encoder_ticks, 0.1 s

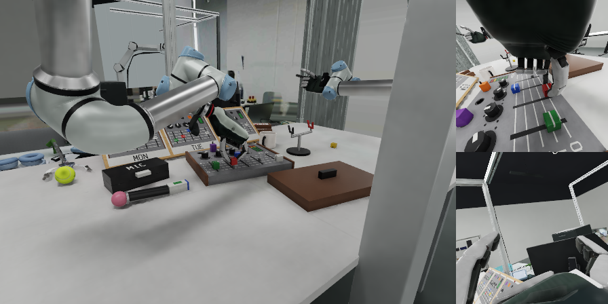R joints 85 -81 83 -190 -81 5, 771 -800 395, 59 71 37, 80 -53 -27, 94, tips 37 78 213, 34 190 206, 11 102 144, -14 105 142, -31 108 141. L joints -35 -137 -98 32 140 143, 369 28 74, 0 -1 -100, -21 -98 0, 23, tips -29 99 210, -31 137 210, -14 98 148, 10 103 143, 26 109 141. Camera -361 557 398, 78 -54 -31, -57 -82 0
3020,1121,2998,-118,1124,2099,94,37,78,213,34,190,206,11,102,144,-14,105,142,-31,108,141,1655,485,927,2408,3643,3673,23,-29,99,210,-31,137,210,-14,98,148,10,103,143,26,109,141

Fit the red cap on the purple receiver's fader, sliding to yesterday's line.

3020,1121,2998,-118,1124,2099,94,37,78,213,34,190,206,11,102,144,-14,105,142,-31,108,141,1658,487,932,2404,3641,3675,0,-29,99,210,-31,137,210,-14,98,148,10,103,143,26,109,141
